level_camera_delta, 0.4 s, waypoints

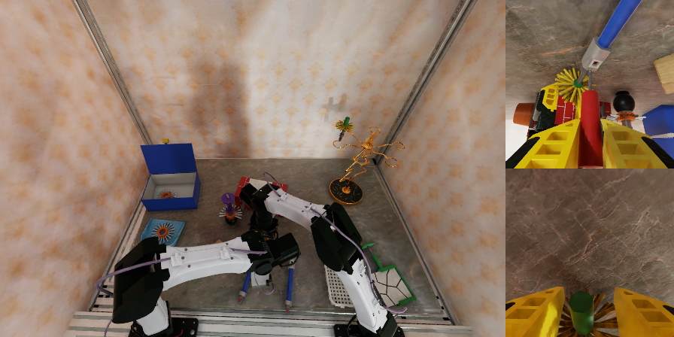R 34 788 402, 2 100 1, 93 -1 -36, 43. L 5 706 305, -6 83 55, -99 0 -11, 16. Camera 823, -1 72 69, 100 1 0

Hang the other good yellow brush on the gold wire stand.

R500500500500500500461 L500500500500500500484
